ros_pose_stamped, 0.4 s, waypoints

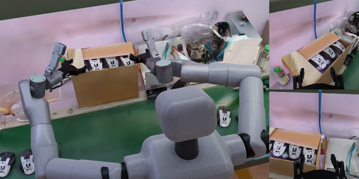R 612 -11 337, 90 16 -41, 17 -99 0, 69. L 627 272 320, 67 -66 -34, -70 -71 0, 69. Camera -497 292 1440, 63 -16 -76, -24 -97 0
right_pose: {position: {x: 0.6121, y: -0.0107, z: 0.3366}, orientation: {x: -0.835, y: -0.072, z: -0.543, w: 0.046}}
right_gripper: {position: 0.0693}
left_pose: {position: {x: 0.6270, y: 0.2721, z: 0.3203}, orientation: {x: 0.758, y: -0.313, z: 0.530, w: 0.217}}
left_gripper: {position: 0.0695}

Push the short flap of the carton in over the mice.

right_pose: {position: {x: 0.6064, y: -0.0128, z: 0.3378}, orientation: {x: -0.839, y: -0.071, z: -0.538, w: 0.048}}
right_gripper: {position: 0.0697}
left_pose: {position: {x: 0.6229, y: 0.2770, z: 0.3240}, orientation: {x: 0.760, y: -0.309, z: 0.531, w: 0.215}}
left_gripper: {position: 0.0700}
